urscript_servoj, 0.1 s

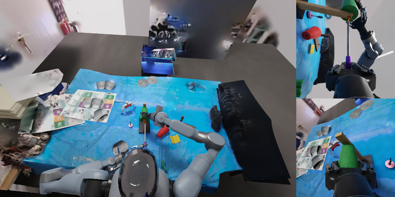R joints 20 50 -54 106 142 -10 51, 567 22 218, 52 46 -72, 7 -86 -50, 72. L joints 57 -25 31 -122 -127 3 38, 296 -15 226, 46 -86 21, -1 24 97, 19. Camera -56 -20 1242, 62 1 -79, 6 -100 3
servoj([0.3516, 0.8649, -0.9382, 1.8505, 2.4775, -0.1829, 0.8854]) # right
rq_move(77) # right
servoj([0.9869, -0.4435, 0.5453, -2.1271, -2.2082, 0.0601, 0.6595]) # left
rq_move(207) # left

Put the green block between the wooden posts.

rq_move(120) # right
servoj([0.9742, -0.4404, 0.5356, -2.1189, -2.2224, 0.0721, 0.6560]) # left
rq_move(239) # left
